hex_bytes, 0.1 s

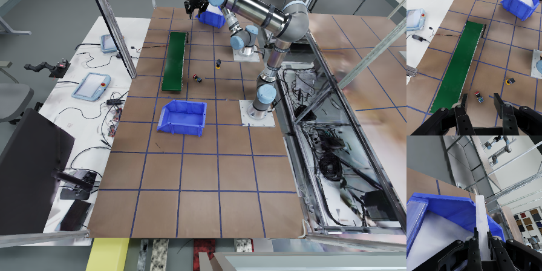R 77 852 2107, 84 37 40, 49 -83 -27, 16. L -32 515 1106, -13 90 42, 95 0 30, 50. Camera 1019, 3 88 48, 100 -4 0

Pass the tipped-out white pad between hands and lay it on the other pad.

80E7BA80D7FB7BC7FB9E88008008008008008006B4
